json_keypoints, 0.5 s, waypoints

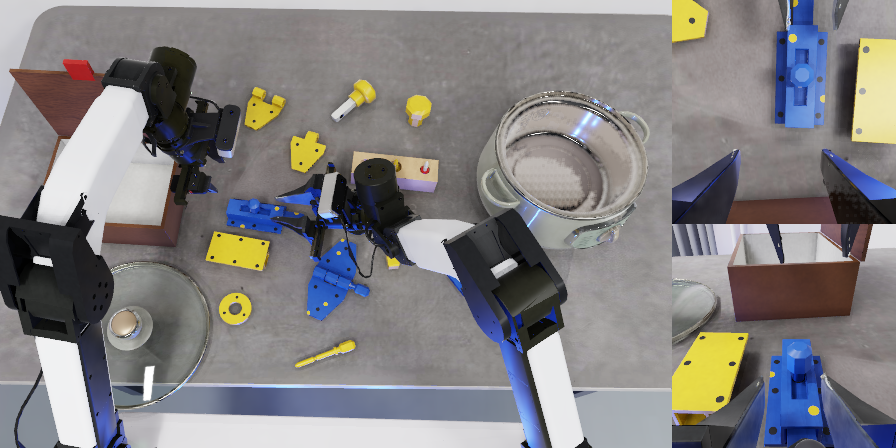R 399 93 56, 14 96 -26, 99 -15 0, 34. L 432 192 114, 5 -25 -97, -99 12 -8, 49. Camera 2 1 882, 41 0 -91, 1 -100 1
{"right": {"points": [382.2, -21.6, 86.9, 372.3, 96.9, 55.8, 425.5, 89.1, 55.6]}, "left": {"points": [426.3, 222.5, 229.9, 398.0, 196.6, 111.0, 466.3, 188.3, 116.6]}}

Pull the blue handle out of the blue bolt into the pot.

{"right": {"points": [382.2, -21.6, 86.9, 372.6, 96.8, 55.7, 425.0, 89.2, 55.5]}, "left": {"points": [424.4, 215.0, 187.1, 388.3, 189.1, 70.5, 455.7, 179.1, 71.8]}}
